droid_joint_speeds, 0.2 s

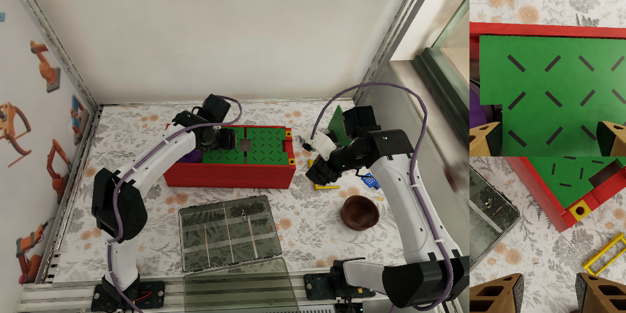R joints 4 75 81 -75 -21 -42, 265 -226 236, 30 37 -88, 77 -64 -1, 39. L joints -35 115 106 -53 -7 -29, 419 37 162, 45 -19 -87, -9 -98 16, 70. Camera -102 16 879, 54 -3 -84, -5 -100 1

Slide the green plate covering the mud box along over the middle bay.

[0.00, 0.00, 0.00, 0.00, 0.00, 0.00, 0.57, -0.03, 0.08, 0.13, -0.08, 0.01, -0.01, 0.25]
